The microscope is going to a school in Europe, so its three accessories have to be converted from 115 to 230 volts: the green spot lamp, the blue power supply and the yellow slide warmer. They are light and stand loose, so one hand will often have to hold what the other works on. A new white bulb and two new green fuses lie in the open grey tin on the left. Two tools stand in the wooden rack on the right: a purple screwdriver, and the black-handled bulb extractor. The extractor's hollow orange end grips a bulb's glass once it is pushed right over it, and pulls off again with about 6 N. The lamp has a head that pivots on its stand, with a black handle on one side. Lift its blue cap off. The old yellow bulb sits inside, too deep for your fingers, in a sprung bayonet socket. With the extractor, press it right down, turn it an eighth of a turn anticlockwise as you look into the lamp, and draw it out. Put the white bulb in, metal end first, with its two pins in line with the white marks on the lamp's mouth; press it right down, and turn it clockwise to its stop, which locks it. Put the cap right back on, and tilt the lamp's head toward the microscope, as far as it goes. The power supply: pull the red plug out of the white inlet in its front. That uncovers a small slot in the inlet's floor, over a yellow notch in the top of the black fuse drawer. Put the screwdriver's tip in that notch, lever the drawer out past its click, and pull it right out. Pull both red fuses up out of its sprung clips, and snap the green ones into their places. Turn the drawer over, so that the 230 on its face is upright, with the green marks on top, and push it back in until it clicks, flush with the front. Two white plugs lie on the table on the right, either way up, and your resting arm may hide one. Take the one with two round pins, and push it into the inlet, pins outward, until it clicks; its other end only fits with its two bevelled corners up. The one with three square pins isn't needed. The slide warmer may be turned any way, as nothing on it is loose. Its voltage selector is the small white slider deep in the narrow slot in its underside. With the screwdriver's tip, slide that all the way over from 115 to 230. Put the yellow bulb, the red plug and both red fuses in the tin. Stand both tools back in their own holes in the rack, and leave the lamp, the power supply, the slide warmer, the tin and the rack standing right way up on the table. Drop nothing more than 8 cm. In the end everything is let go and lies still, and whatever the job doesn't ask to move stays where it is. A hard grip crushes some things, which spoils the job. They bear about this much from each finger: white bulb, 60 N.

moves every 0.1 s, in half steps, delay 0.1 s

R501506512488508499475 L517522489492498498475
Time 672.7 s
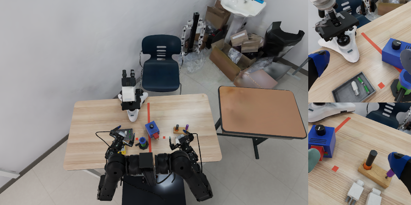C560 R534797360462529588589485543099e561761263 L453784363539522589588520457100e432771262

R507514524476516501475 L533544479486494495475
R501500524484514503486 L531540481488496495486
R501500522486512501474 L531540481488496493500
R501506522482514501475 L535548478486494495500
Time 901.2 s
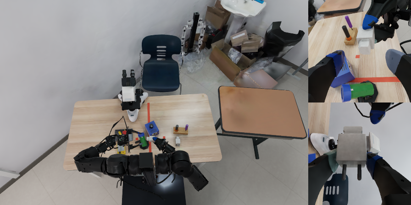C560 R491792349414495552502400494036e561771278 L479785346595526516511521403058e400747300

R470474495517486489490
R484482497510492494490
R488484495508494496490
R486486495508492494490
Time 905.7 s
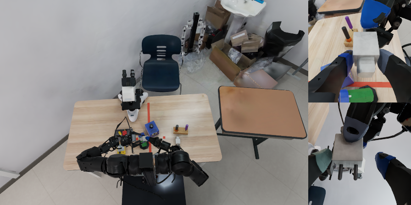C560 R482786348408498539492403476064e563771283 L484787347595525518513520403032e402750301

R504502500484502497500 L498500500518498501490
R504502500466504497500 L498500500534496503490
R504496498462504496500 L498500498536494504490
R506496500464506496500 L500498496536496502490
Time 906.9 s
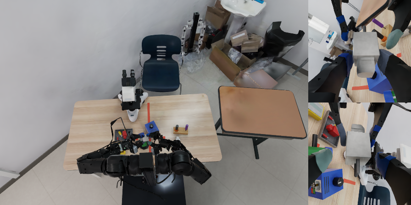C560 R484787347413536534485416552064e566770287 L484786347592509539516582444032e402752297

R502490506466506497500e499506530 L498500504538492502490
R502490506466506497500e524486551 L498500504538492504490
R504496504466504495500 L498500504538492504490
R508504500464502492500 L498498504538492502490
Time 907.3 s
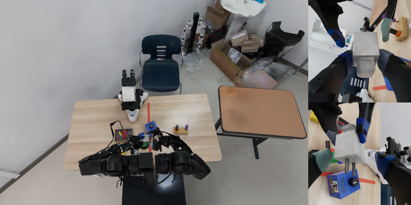C560 R484785348415545527488433574064e567769295 L484786347590499543515594471032e404756296

R508504502464502492500e529464561 L498500504536492502490
R508506504466504491500 L498500504536492502490e517530479
R508504506466504491500 L498500504538492502490e519534473
R506504504464504492500e508476546 L496498504538492502490
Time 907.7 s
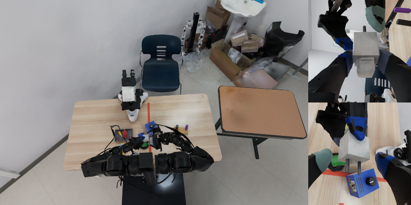C560 R485785346416553514488457589064e571764305 L484786347589488544514599499032e407761292

R510506506464506492500 L496500504536492504490
R510504506464506492500 L496498504536492502490
R508502508480504495500 L496498504520492499490
R504502510e505488514 L492500508504492498490
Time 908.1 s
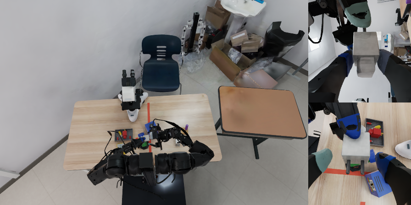C560 R486785347419558504490479597064e572761311 L485786347587479544512597521032e414769284

R502504502e506490508 L494502502
R504504504
R504502504
R502502504
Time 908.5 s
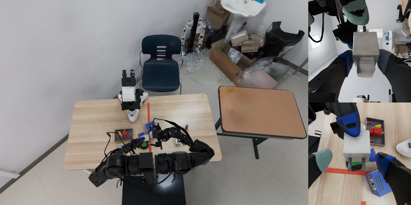C560 R486786346419558504489479597064e572760312 L484786347587480544511597522032e416771283

hold
hold
hold
hold
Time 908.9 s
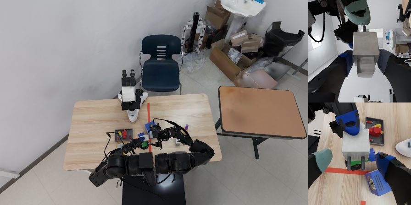C560 R486786347419558504490479597064e572760313 L484786347587479544512597522032e416771283

hold
R496502502500500498500
R490504506500500496500
R486504505
R482504503500500498500e497486526
R486504503e503480526
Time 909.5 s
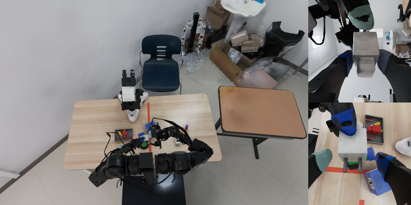C560 R484787348421561505490479597064e571760315 L484786347587479544512597522032e416771283

R494502500
R496502500500498498500
R498500500500498498460
R498500500500500500460e504490508
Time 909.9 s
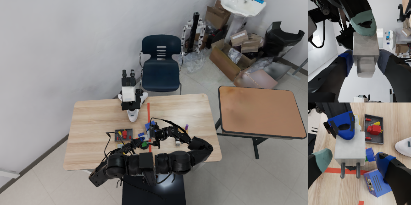C560 R483788349422562505489478597050e571758318 L484786347587479544512597522032e416771283

R496500498500500502460e504492506
R498498500500500500465
R498498500500500500465
R498498498500500502465
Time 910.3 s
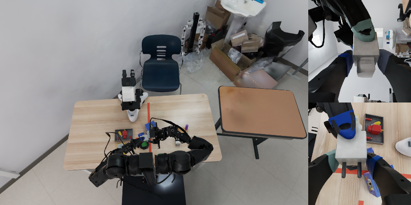C560 R483788348422562505489478597036e571757318 L484786348587479545512597522032e416771283

hold
hold
hold
hold
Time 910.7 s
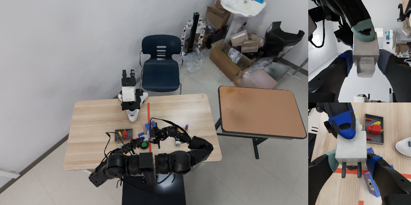C560 R483788348422562505489478597036e571757318 L484786348587479545512597522032e416771283

L502500500500500500523
L502500500500500500523
L500500500500500500519
hold
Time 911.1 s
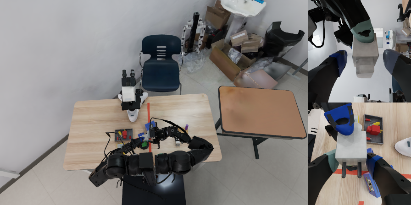C560 R483788349421561506490478597036e571757318 L484786348587480545511597522054e416771282

hold
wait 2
L475506485
L449514472498500500500
L459514482
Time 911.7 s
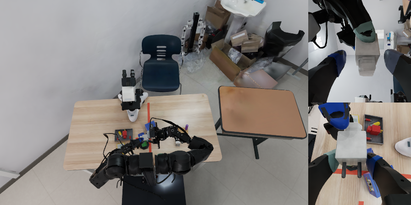C560 R483788349421561505490478597036e572757318 L480786344588479543512597522054e418771279

R512522505498516502490e515488489 L472514499486494501500
R524546509498530504490e523488469 L476514505478492499500e515502477
R530560505494536504490 L487516513470490499500e523508475
R524558499492536508490 L503514524466488497500
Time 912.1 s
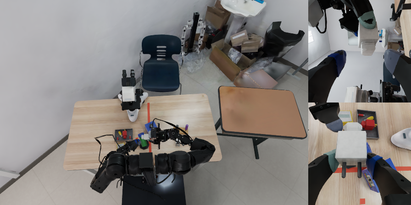C560 R486794351422559519507478597036e574756314 L475790345585487551511599508054e421771274

R522556499494536510490 L511512528466488499500
R522558501494538508490 L511512530468488499500
R524560503492538508490 L513510529468490499500
R524558503492538508490 L513512529466490499500
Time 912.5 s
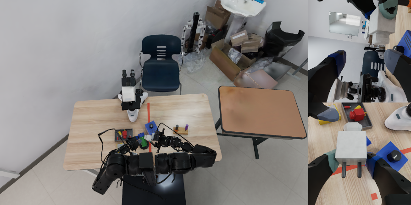C560 R490804352425554538533482593036e575758307 L477794351581501559511598483054e423772273

R524558505492538508490 L513508531466488499500
R524556507494538508490 L513508529466488499500
R524558507496538508490 L513508529468488499500
R524560505496538508490 L513508531468488499500
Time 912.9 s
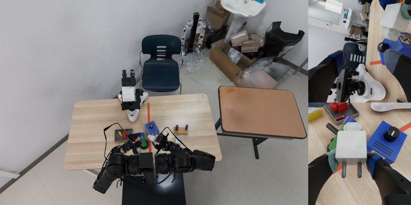C560 R495813355434551556558487580036e573762301 L479798357575517564513591460054e424774274

R524560503494538508490 L513508531468490497500
R526558503494538508490 L513508531468490499500
R526558505494538508490 L509510532466488499500
R528558507496538508490e460536462 L509510534466488499500
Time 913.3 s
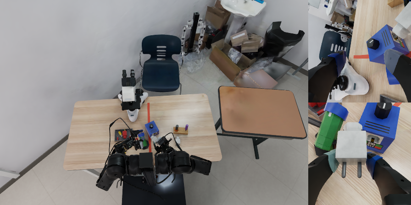C560 R499824356447549569577494563036e568768296 L481801362570534563518577439054e428777279

R526558505496538508490e456536462 L509510534468488499500
R528558505494540508490 L509508532468488499500
R513538515494524504490 L509510532468488499500e518514545
R497516524498508500490 L509510532468488499500e493504558
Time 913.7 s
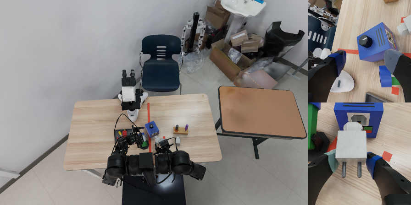C560 R503834357461550578590501544036e561774292 L483804368565548559526560424054e432781286

R493500530 L511514530466490503500
R491498528 L509516530466490505500
R495502514 L509514530468490503500
R500502506 L509514530466490501500
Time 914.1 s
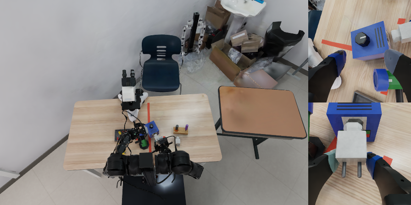C560 R501834362462549578590500543036e559776293 L484807374560563550532539413054e432781298

R502504500 L511514530466490501500e509492564
L509512532468490501500
L509514530466488501500
L511514530466488501500
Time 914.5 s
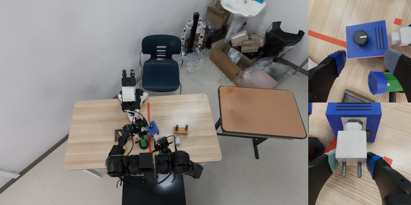C560 R502834362462549578590500543036e558776294 L486811379557574537539515409054e434779309

L505506522480494499500e494478546
Re494504490 L503508516490496500500e480478535
Re494504490 L499520512490498504500
L508518510490498502500
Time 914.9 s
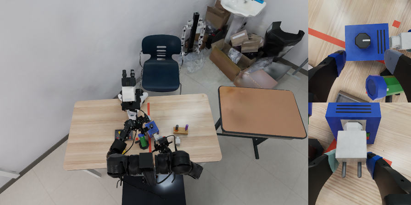C560 R501834363462548579590500543036e558776293 L487814382555578529542505409054e436777317

L510510508492498500500
L508508506494498500500e489482522
L504510506e481480521
L500512508
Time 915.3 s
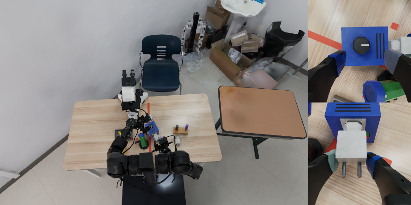C560 R502834362462549579590500543036e558776293 L490816383555579526542501409054e436775320

L502512506
L502508504
L502500504e494492508
L502498504e492492506
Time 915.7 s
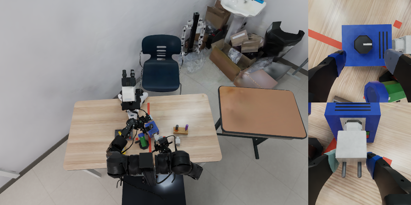C560 R502834362462549579590500543036e558776292 L490818383555579526543500410054e436774321

L498498504
L496498504
L498498504
hold
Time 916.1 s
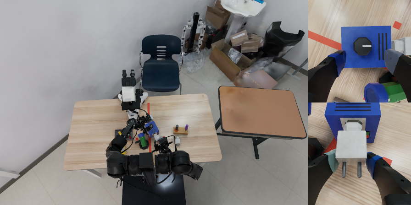C560 R502834362462549579590500543036e558776292 L490818383555580526543501410054e435773322

hold
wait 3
L504512502
L508522504
L506524500
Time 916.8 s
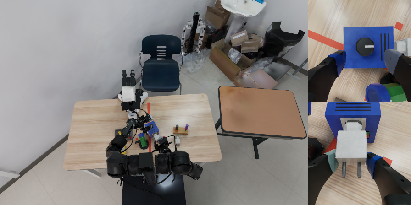C560 R502834362462549579590500543036e557776292 L490820384555579527544501410054e435773323

L510518500
L508516502500500498500e497490512
L508514502e495488514
L502514502
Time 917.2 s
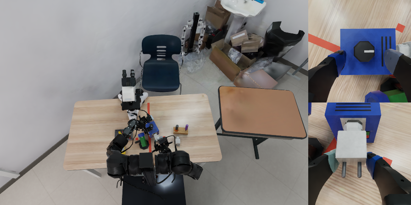C560 R502834362462549579590500543036e557776292 L492823384556578527543500410054e436773324

L500516504
L502510500
L506506498
L508504500e497490512
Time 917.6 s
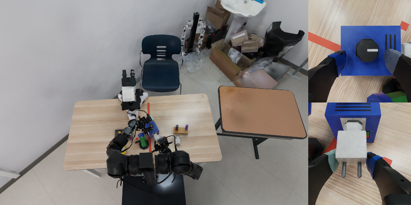C560 R502834362462549579590500543036e557776292 L492825385555579527544500410054e436772325

L506504500500502500460e498490510
L500502500500502502460
L496502500500500502461
L498502500500500500471
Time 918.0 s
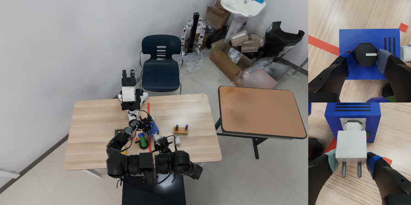C560 R502834362462549579590500543036e557776292 L493825385556579527543500410030e436771326

L500500500500500500471
L500500498500500500471
L500502498
L498500500
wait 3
